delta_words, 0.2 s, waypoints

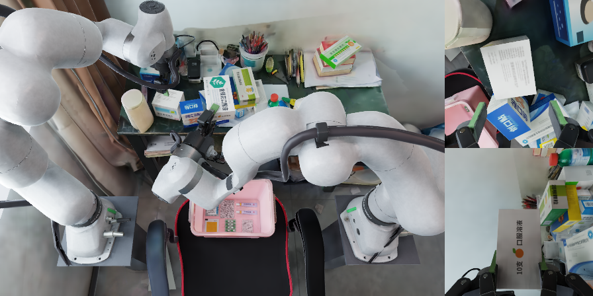R -28 895 578, 47 -1 88, 3 100 0, 49. L -193 924 711, 0 100 -1, 37 1 93, 84. Camera 1083, 0 90 44, 100 1 0

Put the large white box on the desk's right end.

R down 1 close 40 L left 6 down 1 near 1 ccw 3 open 7
